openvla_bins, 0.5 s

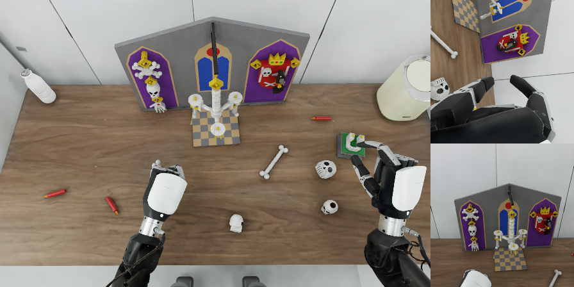R 321 17 649, -42 -61 68, 11 -77 -63, 23, tips -8 133 177, -5 177 172, -12 129 110, -34 125 105, -51 127 109. L -141 81 810, -28 -28 92, 71 -71 -1, 8, tips 50 142 167, 46 171 161, 41 131 105, 62 128 97, 78 128 96. Camera 849, 0 -41 -91

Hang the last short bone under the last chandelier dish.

128 128 128 128 128 128 75 128 128 128 128 128 128 128 128 128 128 128 128 128 128 128 172 121 120 152 109 192 0 128 128 128 128 128 128 128 128 128 128 128 128 128 128 128
